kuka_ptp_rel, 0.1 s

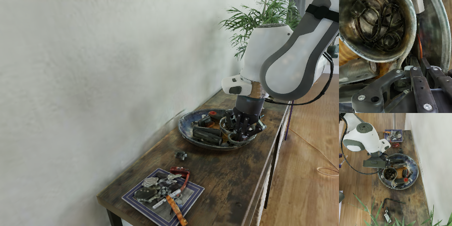R joints -27 24 9 -134 -10 168 -84, 528 -151 41, 15 -4 -99, -96 24 -16, 9. Camera 370 433 421, 54 -72 -43, -82 -57 -7

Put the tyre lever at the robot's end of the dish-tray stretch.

PTP_REL {A1 0.91, A2 -0.82, A3 -0.69, A4 -0.31, A5 0.17, A6 -0.45, A7 2.24}
GRIP(0.0)
